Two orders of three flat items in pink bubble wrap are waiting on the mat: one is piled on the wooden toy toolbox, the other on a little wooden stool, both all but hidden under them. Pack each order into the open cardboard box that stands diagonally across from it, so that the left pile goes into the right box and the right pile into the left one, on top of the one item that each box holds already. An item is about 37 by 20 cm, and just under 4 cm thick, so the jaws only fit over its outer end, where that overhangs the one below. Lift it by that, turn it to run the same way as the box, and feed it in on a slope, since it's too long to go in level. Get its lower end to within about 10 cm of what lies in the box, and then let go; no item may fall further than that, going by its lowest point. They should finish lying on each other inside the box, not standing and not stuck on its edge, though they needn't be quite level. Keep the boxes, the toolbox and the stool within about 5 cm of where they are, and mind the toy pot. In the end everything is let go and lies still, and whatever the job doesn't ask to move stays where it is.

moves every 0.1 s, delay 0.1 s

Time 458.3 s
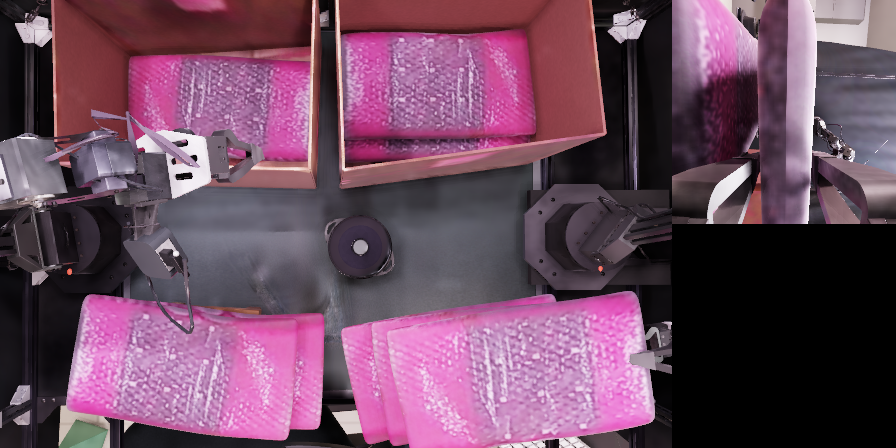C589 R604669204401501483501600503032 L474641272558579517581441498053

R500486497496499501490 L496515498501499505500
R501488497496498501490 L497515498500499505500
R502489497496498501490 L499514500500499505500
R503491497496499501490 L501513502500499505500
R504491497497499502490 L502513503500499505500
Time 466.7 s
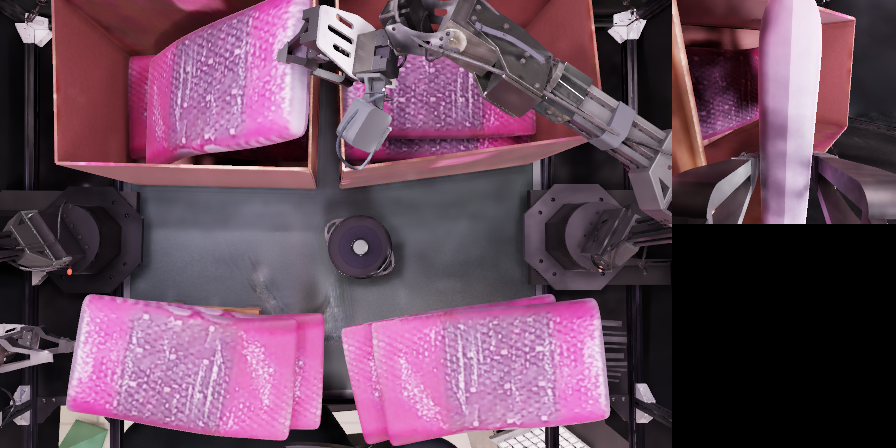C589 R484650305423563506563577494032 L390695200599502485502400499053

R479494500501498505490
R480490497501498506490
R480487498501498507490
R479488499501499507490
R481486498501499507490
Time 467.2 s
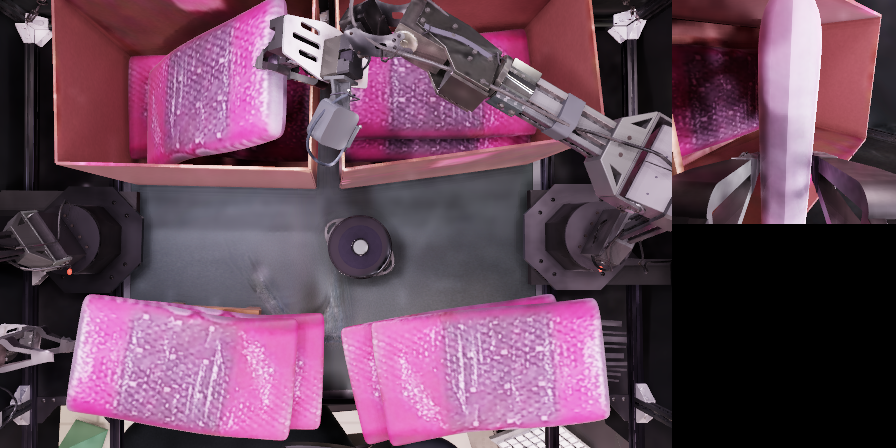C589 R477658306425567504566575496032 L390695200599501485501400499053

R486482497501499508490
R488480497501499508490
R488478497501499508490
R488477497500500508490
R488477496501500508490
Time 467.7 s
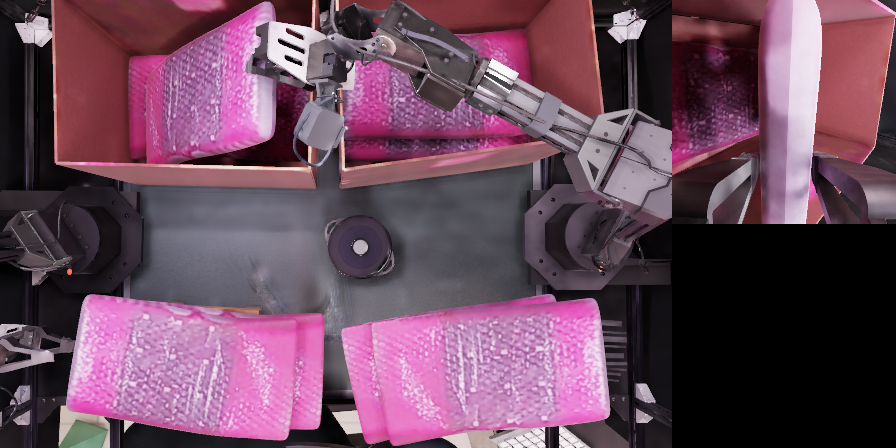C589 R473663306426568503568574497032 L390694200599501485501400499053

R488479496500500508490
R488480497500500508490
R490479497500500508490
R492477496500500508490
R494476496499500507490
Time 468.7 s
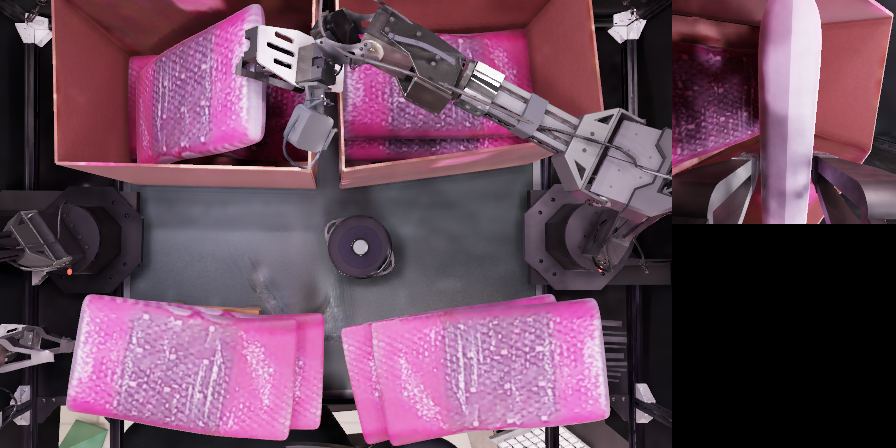C589 R470663305425566503566575498032 L390694200599501485501400499053

R500482498501500504490
R502486499
R501490499
R500495500
hold
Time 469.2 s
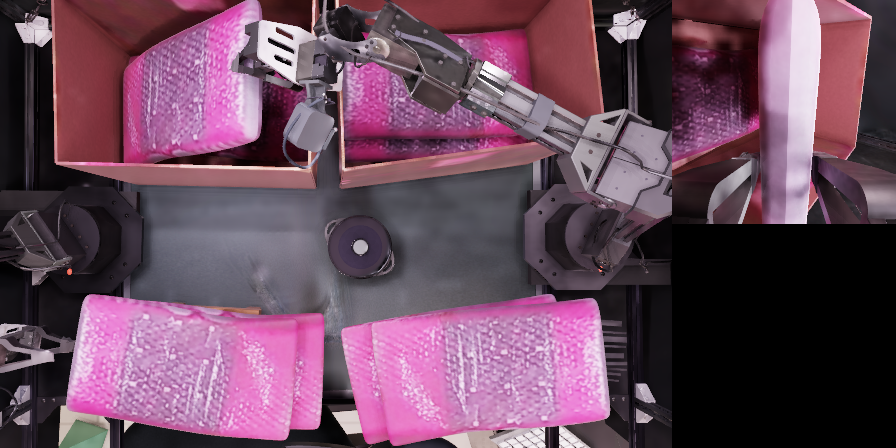C589 R469659305422562503562578498032 L390694200599501485501400499053

hold
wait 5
R503500501501501500490
R506499502503503501490
R506501501502503501490
R508505503502503500490
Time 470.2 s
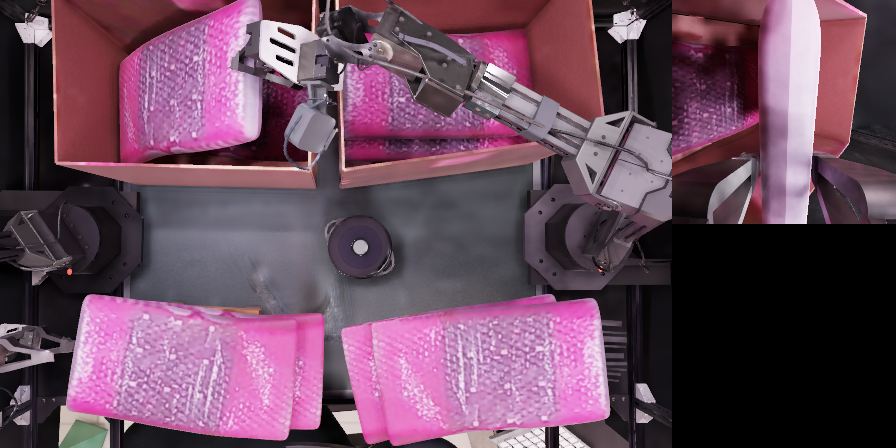C589 R470657305421561506561579500032 L390694200599501485501400499053

R509506502502504500490
R507506501501503500490
R505507501
R502507500
R502508500
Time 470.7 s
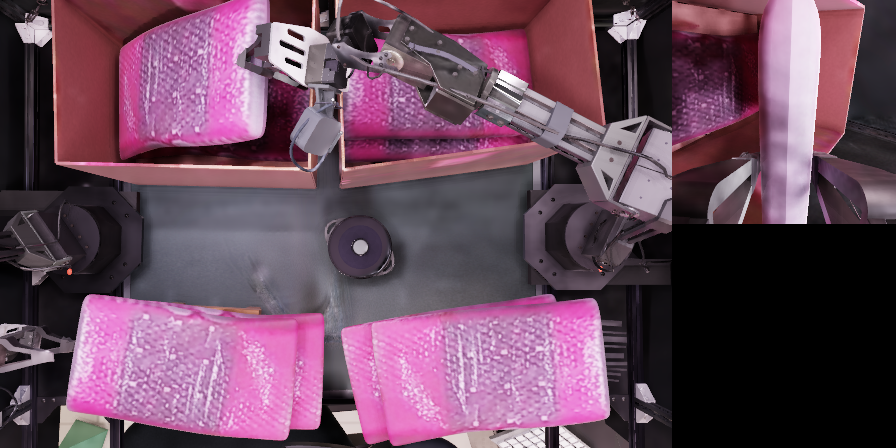C589 R472656306420559511559580501032 L390694200599501485501400499053

R502508500
R502510500
R502507500
R501503500
hold
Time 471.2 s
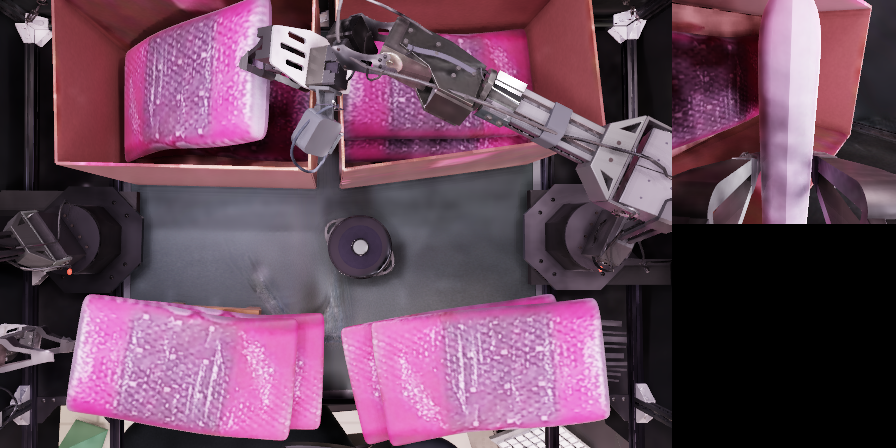C589 R472658306421560510560580500032 L390694200599501485501400499053

hold
hold
hold
R500500501501500500523 L510500498
R500500501500500500523 L520500497
R500501501500500499519 L527500496500499499500
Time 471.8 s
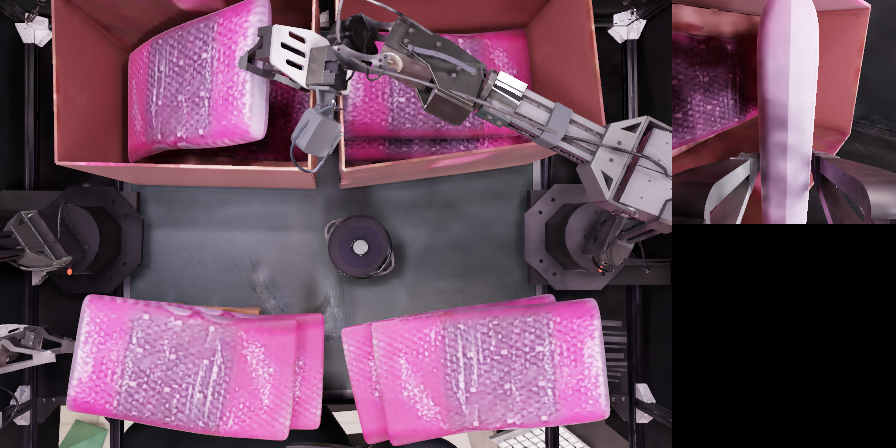C589 R472657306420559511560580499042 L392694200599501485501400499053

R500505500 L528500496
R500505501 L523500496
R499506501 L519500497
R506497500 L512500498
R513488501 L509501499
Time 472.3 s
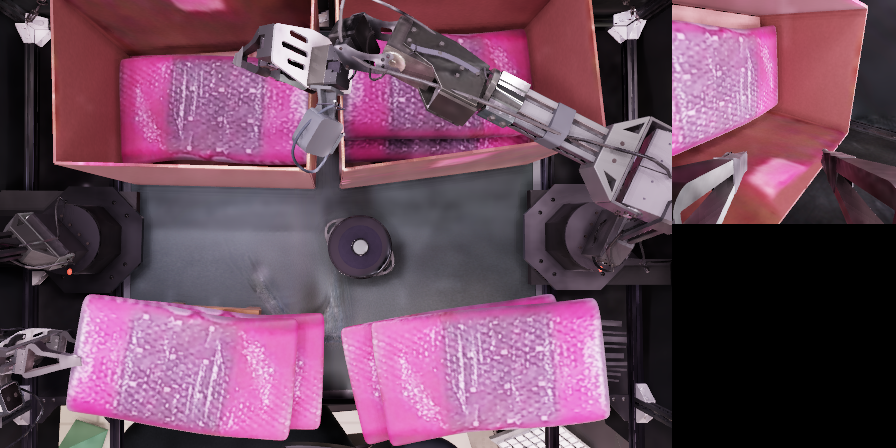C589 R473657306421560510560580499053 L402694198599500486500400499053

R522477500 L504500499501500500460
R528470501 L503500500501500500460
R524478504 L501501500501500500460
R526489496500502497500 L501503501501500501470
R530493489501503494500 L501502501501500500471
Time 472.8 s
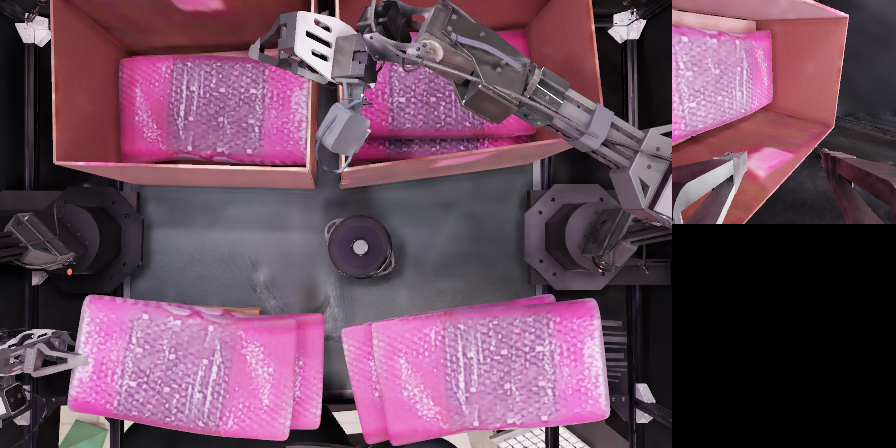C589 R480646304420559510560580500053 L403694198599500485500400499031

R532494484501503494500 L501502501501500500471
R532498478502502493500 L501501500501500500471
R531503474502502492500 L501501501
R531504473502503491500
R530508473502503491500 L500498501
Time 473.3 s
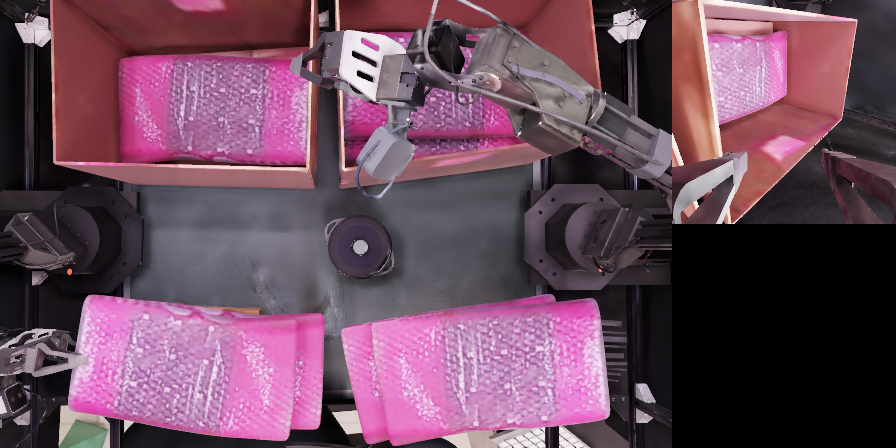C589 R496640295426565517566575499053 L403694198599500485500400499030

R531510473502503491500 L500496500
R529513474502502491500 L500493500
R529512474502502492500 L500488500
R530515474502503492500 L500482500
R527515476502503492500 L500479500
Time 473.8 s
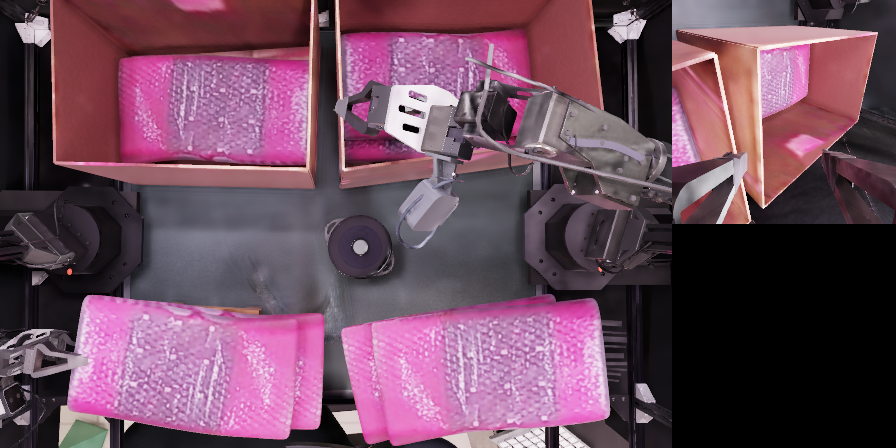C589 R508639284432570522571570498053 L403693198599502485502400497030

R523515478502502492500 L500476500498499498490
R519516483502502493500 L499476499497500498490
R515517487502501493500 L499476498497500497490
R511515489502501494500 L498479497497501498490
R507515494501501495500 L498483497498501498490
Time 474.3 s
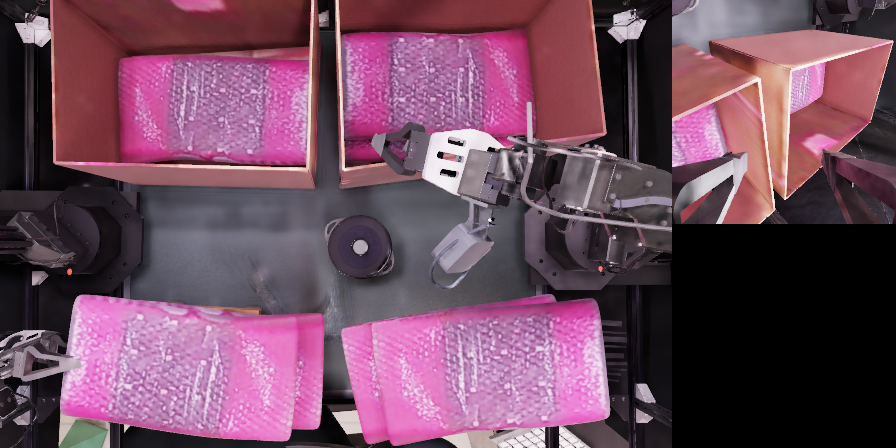C589 R518639275436572526574567498053 L404686199599502486502400496030

R505516495501500495500 L497486496498500498490
R504515496501500495500 L497487496498500498490
R504515495500501495500 L497486496497500498490
R504515495500501495500 L497486496497501498490
R504516495501501495500 L497486496497501498490
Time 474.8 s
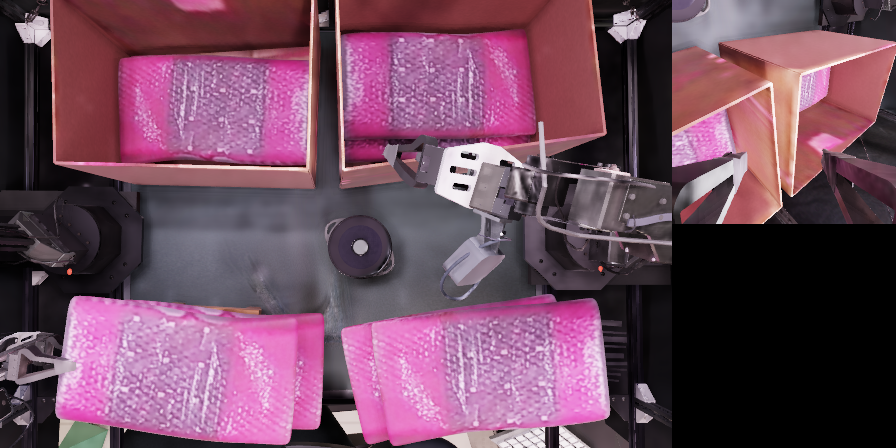C589 R521640273437573527575566498053 L404683199599502486502400496030

R504515496501501495500 L497486496497501498490
R501515497501500495500 L497488496497501498490
R499515499501500495500 L497490497497500498490
R498515501500500496500 L497492496497500498490
R498514500500500496500 L496492496498500498490
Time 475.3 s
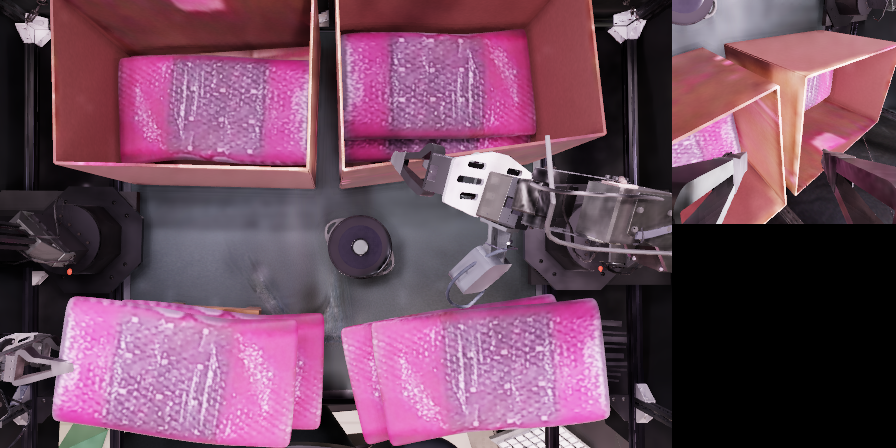C589 R523640271438573528576565498053 L404682199599502486502400496030

R498513502501500496500 L496492496498501498490
R497514501500500496500 L497492496498501498490
R497512501500500497500 L498494497
R498509501 L498496498
R498505501 L499498499
